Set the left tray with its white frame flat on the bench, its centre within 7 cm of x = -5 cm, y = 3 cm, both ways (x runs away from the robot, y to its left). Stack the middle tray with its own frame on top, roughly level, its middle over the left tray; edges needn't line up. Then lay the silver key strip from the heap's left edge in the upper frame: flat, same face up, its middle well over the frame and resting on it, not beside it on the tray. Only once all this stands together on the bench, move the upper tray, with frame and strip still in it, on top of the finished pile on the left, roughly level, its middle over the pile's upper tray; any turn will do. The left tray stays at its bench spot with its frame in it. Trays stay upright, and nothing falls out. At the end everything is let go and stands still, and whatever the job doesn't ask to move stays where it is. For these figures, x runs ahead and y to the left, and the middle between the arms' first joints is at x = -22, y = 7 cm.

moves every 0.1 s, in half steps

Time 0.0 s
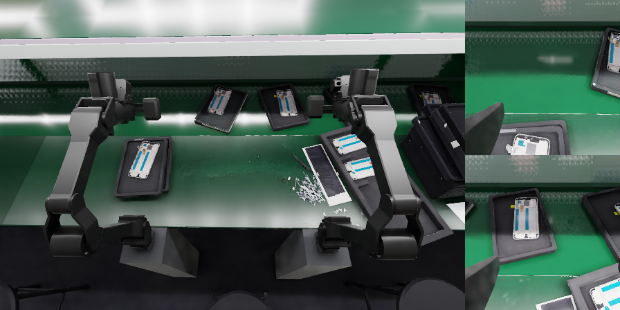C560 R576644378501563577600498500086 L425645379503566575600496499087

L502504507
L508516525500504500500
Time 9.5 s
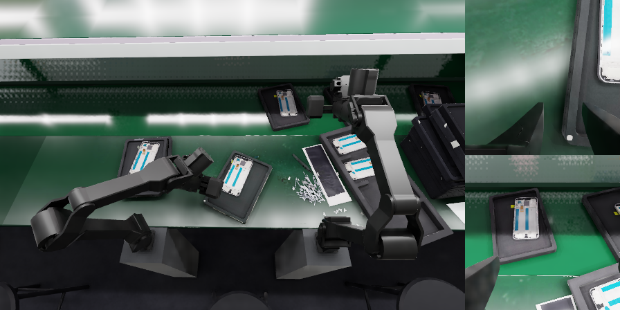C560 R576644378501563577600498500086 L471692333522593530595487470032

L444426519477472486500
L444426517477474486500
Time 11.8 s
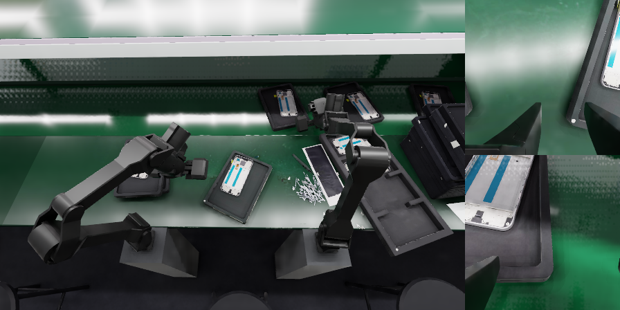C560 R582703414493567574597487522086 L463681336525594522596477487032

hold
hold
hold
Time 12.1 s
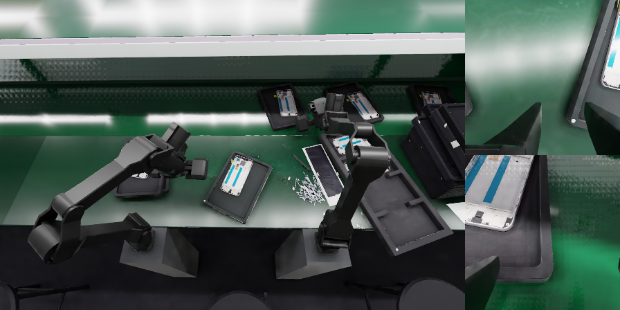C560 R582703414493567574597487522086 L463681336525594522596477487032

R496502509490498500460
R492506517479498501460
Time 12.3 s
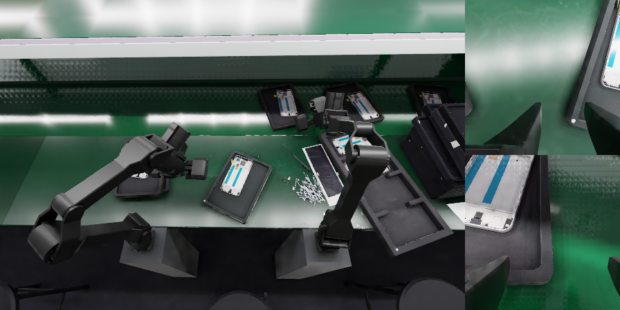C560 R581704415492570571597488523060 L463681336525594522596477487032

R491506520475500502460
R493510519473500502476
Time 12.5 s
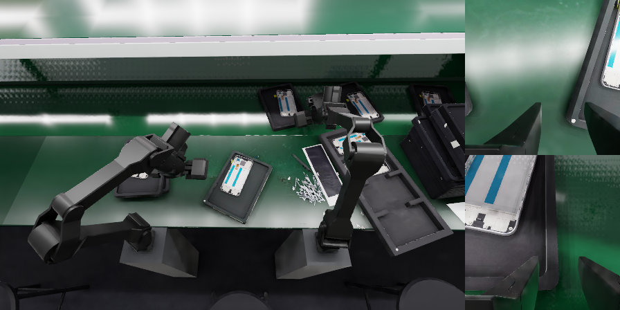C560 R580705417491577564596491525027 L463681336525594522596477487032

R493508519473500502500
R491508520473500502500
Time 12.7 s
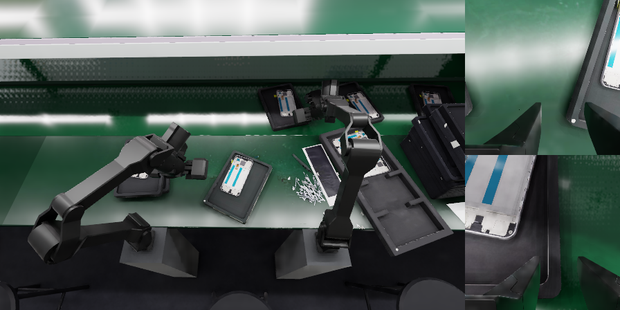C560 R580705419491582556596493525026 L463681336525594522596477487032

R491508520473500502500
R491508518473500502500
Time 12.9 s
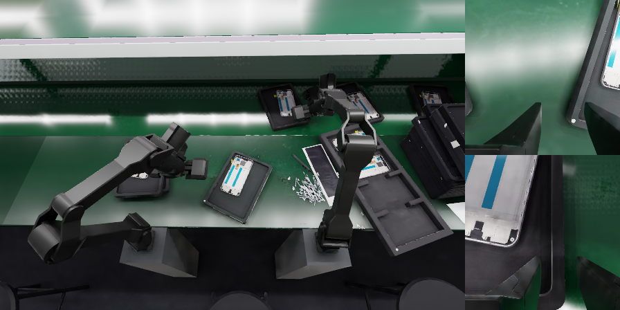C560 R578706421490587548596496526025 L463681336525594522596477487032

R497516514485500503500
R500526510
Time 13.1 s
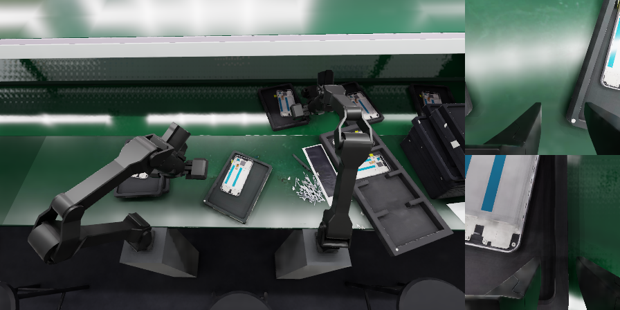C560 R578708422490589544596498526025 L463681336525594522596477487032

R500532508
R499526504
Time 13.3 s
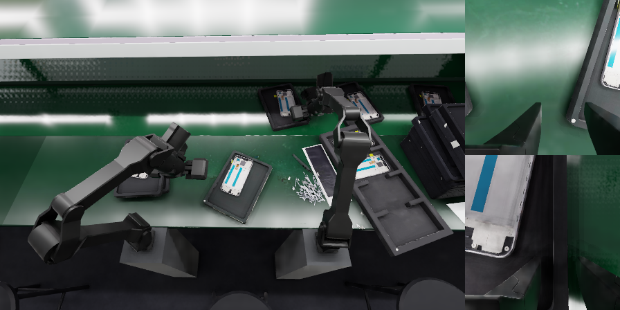C560 R578710423490589544596498526025 L463681336525594522596477487032

R500512502498500500475
R500506500498500500475
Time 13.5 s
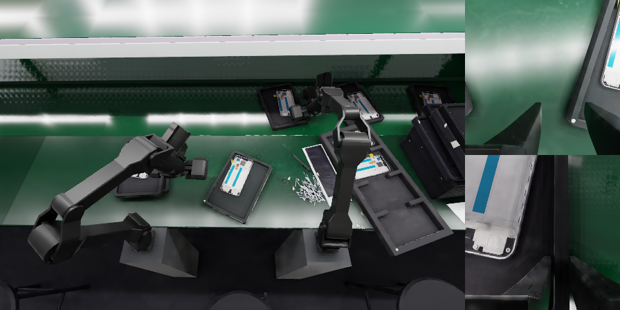C560 R578711423489589545596499527010 L463681336525594522596477487032

R502506499499502498489
R501508496498502500493
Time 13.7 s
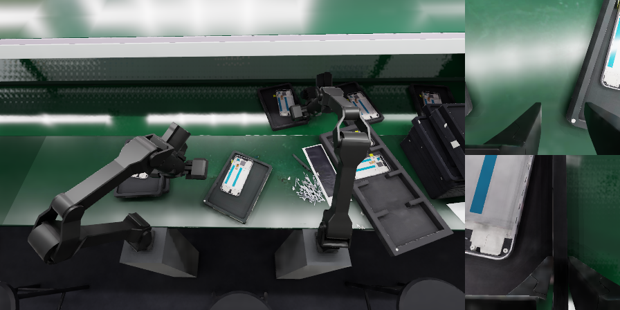C560 R578711423489589545596498526008 L463681336525594522596477487032

R501508496498500500493
R501506496498500500493
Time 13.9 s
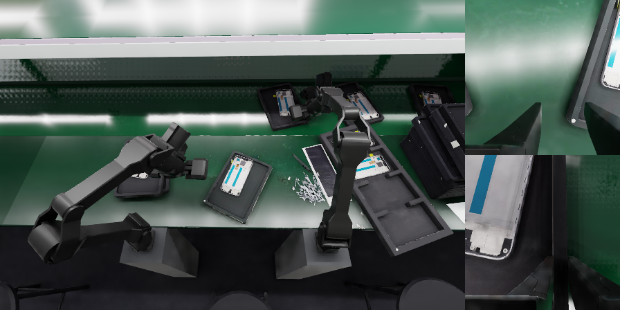C560 R578711423489589545596498526008 L463681336525594522596477487032

R501480496
R501456496
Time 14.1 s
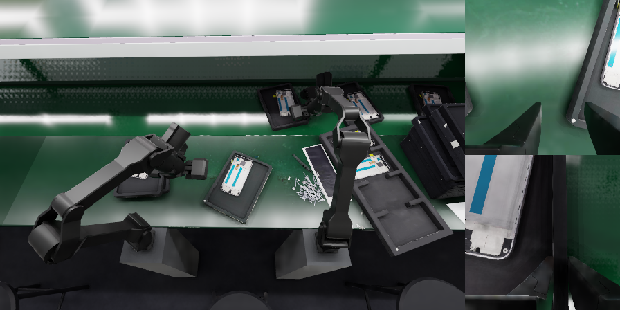C560 R578709423490590543597498526008 L463681336525594522596477487032

R493442486
R487440476
